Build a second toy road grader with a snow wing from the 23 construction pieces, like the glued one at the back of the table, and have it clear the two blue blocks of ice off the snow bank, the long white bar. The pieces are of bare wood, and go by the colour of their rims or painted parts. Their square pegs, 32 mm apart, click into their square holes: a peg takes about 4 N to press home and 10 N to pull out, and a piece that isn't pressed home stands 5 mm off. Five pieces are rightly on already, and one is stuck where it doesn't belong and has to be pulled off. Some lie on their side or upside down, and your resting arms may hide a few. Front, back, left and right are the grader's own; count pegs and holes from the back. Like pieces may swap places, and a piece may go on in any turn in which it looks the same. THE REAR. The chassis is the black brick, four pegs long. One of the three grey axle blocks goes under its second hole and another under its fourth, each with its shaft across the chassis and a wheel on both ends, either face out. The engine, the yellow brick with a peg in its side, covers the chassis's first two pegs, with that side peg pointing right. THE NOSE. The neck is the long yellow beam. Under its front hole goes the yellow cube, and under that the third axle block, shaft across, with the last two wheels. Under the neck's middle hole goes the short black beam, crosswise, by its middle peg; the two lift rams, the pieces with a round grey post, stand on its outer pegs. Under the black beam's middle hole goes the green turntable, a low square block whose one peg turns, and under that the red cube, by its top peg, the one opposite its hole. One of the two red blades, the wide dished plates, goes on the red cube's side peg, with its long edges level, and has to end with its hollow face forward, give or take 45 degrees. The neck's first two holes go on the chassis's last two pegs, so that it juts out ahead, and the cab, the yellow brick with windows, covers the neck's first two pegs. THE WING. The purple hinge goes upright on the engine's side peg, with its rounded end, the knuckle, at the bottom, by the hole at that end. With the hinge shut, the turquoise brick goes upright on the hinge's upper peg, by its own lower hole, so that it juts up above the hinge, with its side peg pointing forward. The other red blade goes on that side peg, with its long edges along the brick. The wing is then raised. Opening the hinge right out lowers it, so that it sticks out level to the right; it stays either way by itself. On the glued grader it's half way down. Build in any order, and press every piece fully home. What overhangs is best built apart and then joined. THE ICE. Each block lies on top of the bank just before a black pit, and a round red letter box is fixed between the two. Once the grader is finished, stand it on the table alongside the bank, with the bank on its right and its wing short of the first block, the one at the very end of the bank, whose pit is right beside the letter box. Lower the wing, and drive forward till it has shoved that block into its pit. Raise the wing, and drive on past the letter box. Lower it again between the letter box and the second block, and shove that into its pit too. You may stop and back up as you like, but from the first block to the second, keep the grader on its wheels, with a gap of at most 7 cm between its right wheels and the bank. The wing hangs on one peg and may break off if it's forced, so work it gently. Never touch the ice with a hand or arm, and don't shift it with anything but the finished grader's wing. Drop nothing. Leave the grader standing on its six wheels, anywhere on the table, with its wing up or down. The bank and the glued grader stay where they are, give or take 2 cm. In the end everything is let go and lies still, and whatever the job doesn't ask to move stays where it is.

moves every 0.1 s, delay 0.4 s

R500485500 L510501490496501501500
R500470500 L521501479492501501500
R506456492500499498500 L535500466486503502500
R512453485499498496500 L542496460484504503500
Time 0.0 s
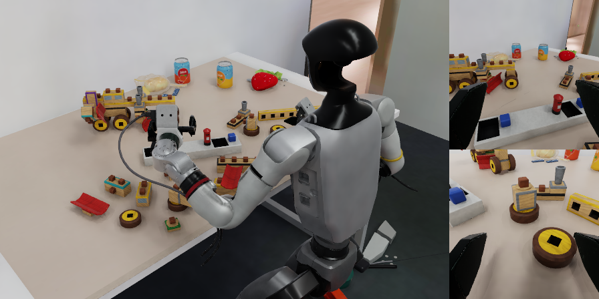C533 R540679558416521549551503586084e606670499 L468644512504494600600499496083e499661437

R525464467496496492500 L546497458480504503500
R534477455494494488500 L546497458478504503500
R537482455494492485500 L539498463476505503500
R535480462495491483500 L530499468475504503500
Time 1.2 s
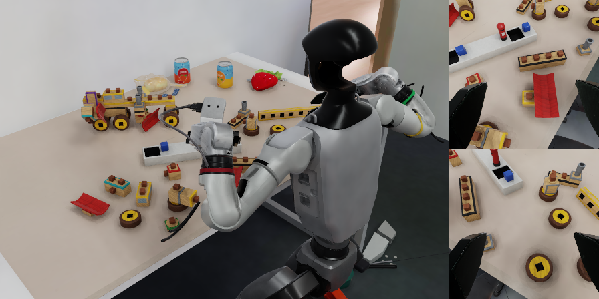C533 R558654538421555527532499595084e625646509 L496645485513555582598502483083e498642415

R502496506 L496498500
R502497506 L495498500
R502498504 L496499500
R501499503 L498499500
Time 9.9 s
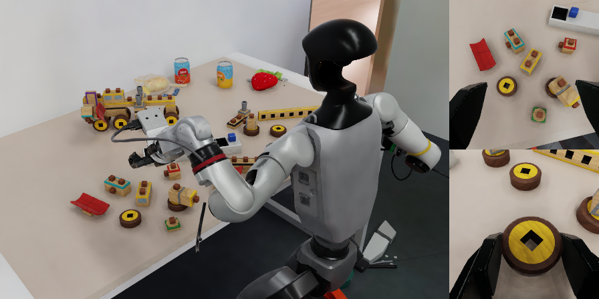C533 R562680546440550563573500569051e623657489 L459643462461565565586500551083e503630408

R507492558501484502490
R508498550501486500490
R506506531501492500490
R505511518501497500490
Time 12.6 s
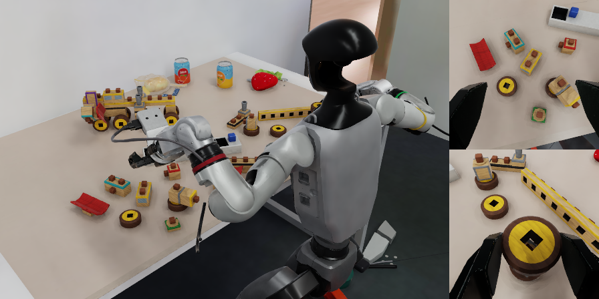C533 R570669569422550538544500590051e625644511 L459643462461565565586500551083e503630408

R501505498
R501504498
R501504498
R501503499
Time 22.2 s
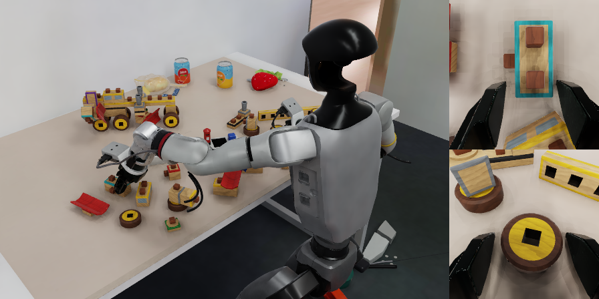C533 R540689567442550564575500567068e604664514 L433686490457587524547499588047e485637455

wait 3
R500500500500499500470 L500500501500500500470
R500500500500499500470 L500500500500500500470
R501500501500500499483 L500500500500500500483
R502500501500500499487 L500500499500500500487
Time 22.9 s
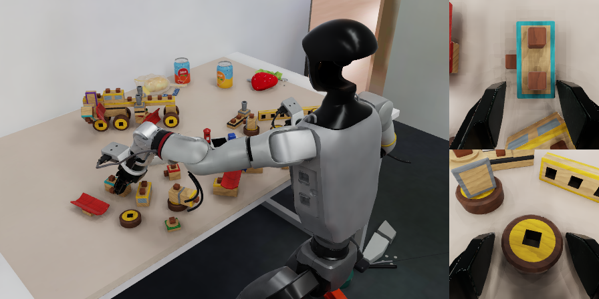C533 R540689568442550564575500567068e604664514 L433686490457587523547500588047e485637455

R501501501500500499487 L500501499500500500487
R501501500500500499487 L500501500500500500487
hold
hold
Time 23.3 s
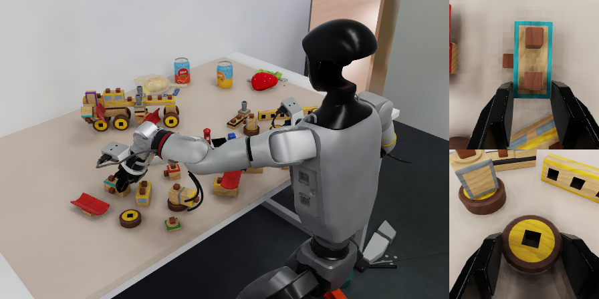C533 R539688567441550564574501567051e604664514 L433686491457587524547500588031e486637455

hold
hold
R500489500
R500478499
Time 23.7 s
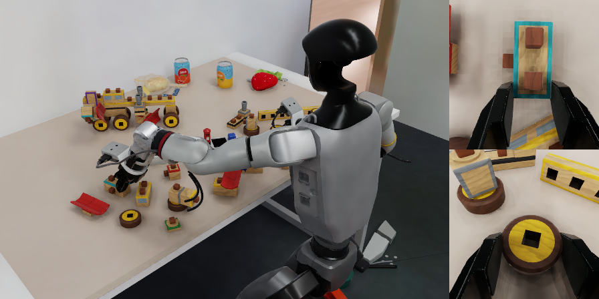C533 R540688567442550564574500567051e604664514 L433686491457587524547500588031e486637455

R496460499500497501490
R493449500500494501490
R480449499500483501490
R469454498499474500490
R461473498498467500490
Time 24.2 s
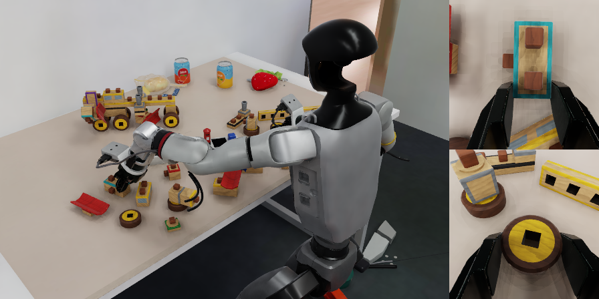C533 R539684567442551564573499568051e603662517 L433686491457587524547499588031e486637455

R458492498496464498490
R459505500498465498490
R461507502499466498490
R468508502500471498490
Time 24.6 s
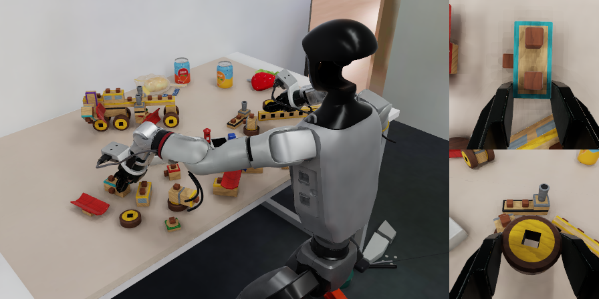C533 R531665568428548550556498583051e600654527 L433686491457587524547499588031e486637455

R474506503500475498490
R487511503500485499490
R496515504501494499490
R500510502
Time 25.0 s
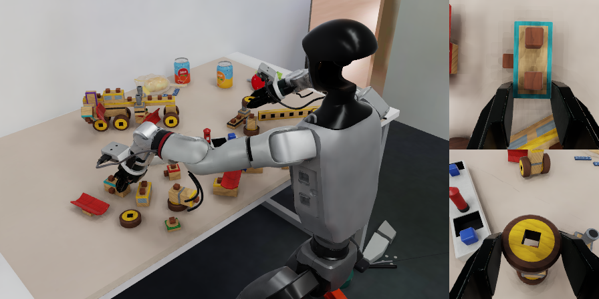C533 R515663567414549513515500599051e590644534 L433686491457587524547499588031e485637455

R498502501
R498498501
R498498501
R498497500
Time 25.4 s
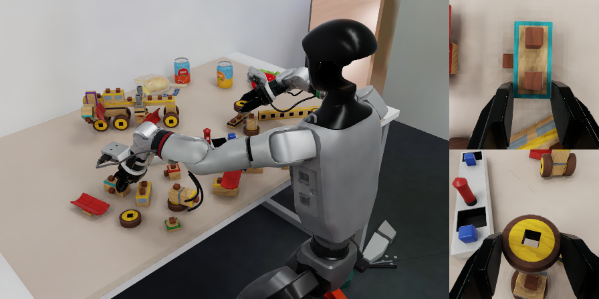C533 R510668567414551498498500600051e582642536 L433686491457587524547499588031e485637455

R498496500
R498496500
R499496500
R499497501
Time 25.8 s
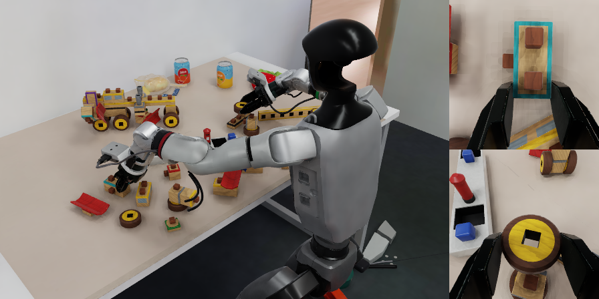C533 R510668567414551498498500600051e582643536 L433686491457587524547499588031e486637455

R499498500
R500498501
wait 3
R511503500
R522505501499501500490
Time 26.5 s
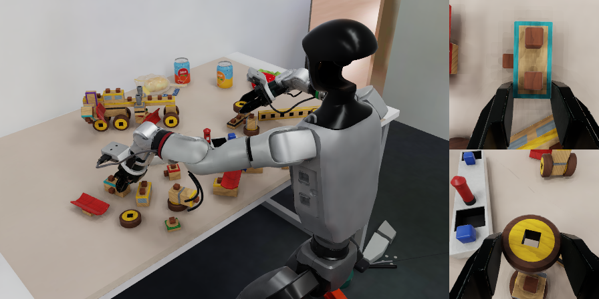C533 R510668567414550498498499600051e582643536 L433686491457587524547499588031e486637455

R523505500
R516501498
R508501498
R504503498
R501503499
R501504499
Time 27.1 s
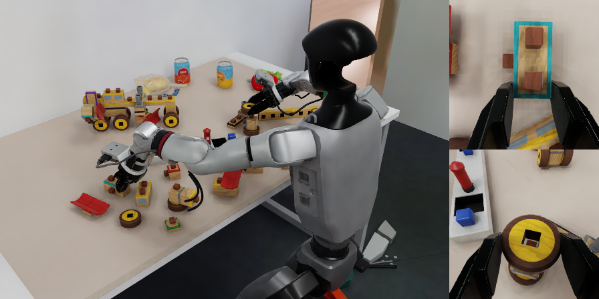C533 R516670568414551499499500600051e587644535 L433686491457587524547499588031e486637455

R501504499
R501504500
R501503500
R501503500
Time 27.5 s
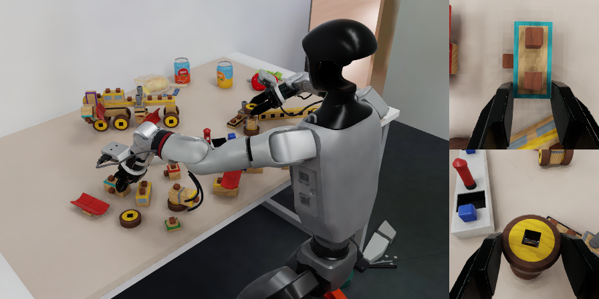C533 R518670568414550499498499600051e589644535 L433686491457587524547499588031e486637455

R501502500
R501502500
R501502500
hold
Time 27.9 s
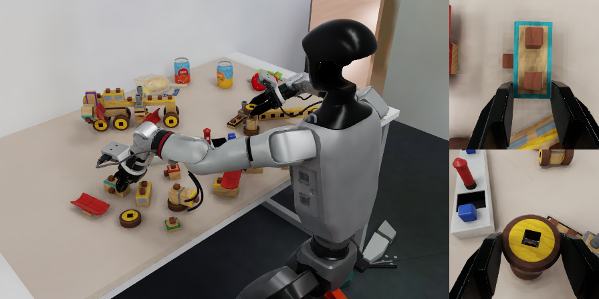C533 R518670568413550499498500600051e589644535 L433686491457587524547499588031e486637455

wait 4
R500501499
R501502499
R500502499
R499501499
R499501499
hold
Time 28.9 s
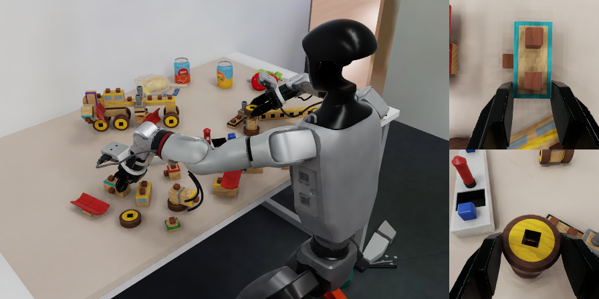C533 R518671568414551499499500600051e589644535 L433686491457587524547499588031e486637455

R500502500
R500503500
R500504500
R501505501
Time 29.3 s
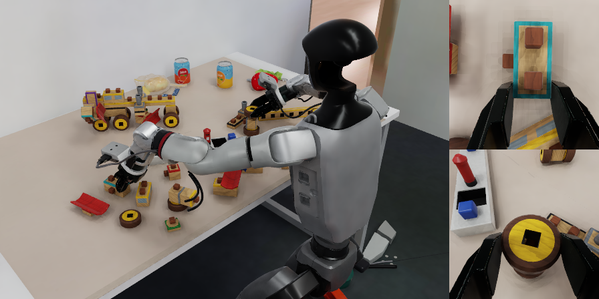C533 R518672567414550498498501600051e589645534 L433686491457587524547499588031e486637455

R501505500
R502505500
R502504500
R502504499
